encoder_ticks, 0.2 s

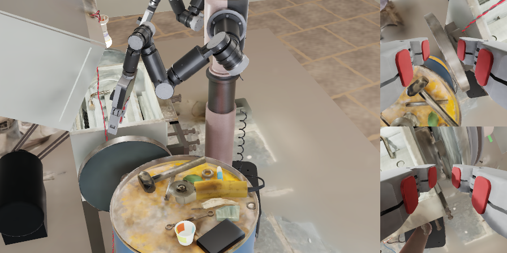R joints -61 113 -137 115 -19 -135 -138, 468 -286 155, 41 -4 -91, -13 -99 -1, 33. L joints -140 -83 94 -111 -20 143 -6, 445 485 201, 28 -6 -96, -19 -98 0, 57. Torso joints 173. Base. Head 14 58. Camera 77 1998 1378, 3 -79 -61, -100 -4 0
1359,3328,494,3355,1837,506,477,33,453,1105,3116,785,1826,3675,1976,57,173,0,0,2048,2207,2709

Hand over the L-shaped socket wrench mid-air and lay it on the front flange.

1366,3318,474,3351,1872,515,504,32,453,1105,3116,785,1826,3675,1976,57,173,0,0,2048,2207,2709
